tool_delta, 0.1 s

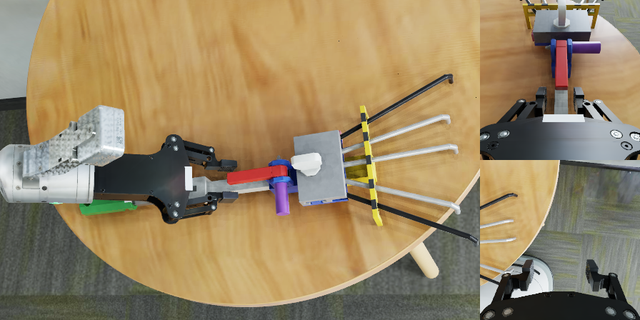R 102 589 212, -2 98 19, 100 1 6, 57. L -229 682 207, 82 57 5, 5 0 -100, 27. Camera 715, -28 91 31, 96 29 0

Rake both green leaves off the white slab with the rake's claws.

R500500500500500500501 L498502512500500500501
